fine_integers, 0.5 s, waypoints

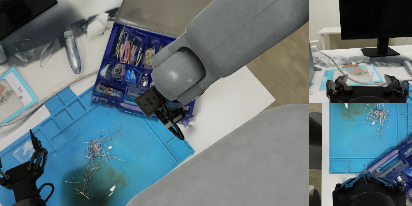R 263 -131 89, 1 6 -100, 99 12 2, 4. L 409 205 93, 95 -15 -29, -15 -99 2, 89. Camera 112 -5 955, 21 -14 -97, -55 -84 0
26257,-13066,8864,-20622,-23214,-843,438,40903,20483,9299,24296,-1684,18058,8940

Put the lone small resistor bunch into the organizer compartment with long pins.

29968,-23407,4931,-16380,-26852,78,0,40903,20483,9299,24296,-1684,18058,8940
